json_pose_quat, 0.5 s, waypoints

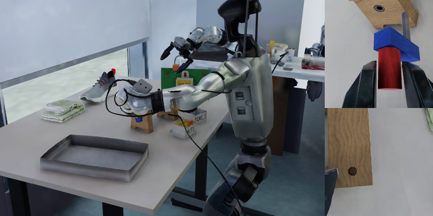R 326 -65 224, 49 54 -69, 86 -19 46, 85. L 307 248 126, 36 -73 -58, -89 -7 -46, 17. Camera -339 1240 549, 45 -83 -33, -88 -47 0
{"right": {"position": [0.326, -0.065, 0.224], "rotation": [0.029, -0.662, -0.636, -0.396], "gripper": 0.085}, "left": {"position": [0.307, 0.248, 0.126], "rotation": [0.116, 0.583, -0.671, 0.442], "gripper": 0.017}}

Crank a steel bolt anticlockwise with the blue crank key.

{"right": {"position": [0.324, -0.071, 0.167], "rotation": [0.178, -0.700, -0.623, -0.300], "gripper": 0.087}, "left": {"position": [0.307, 0.249, 0.125], "rotation": [0.118, 0.587, -0.667, 0.444], "gripper": 0.000}}
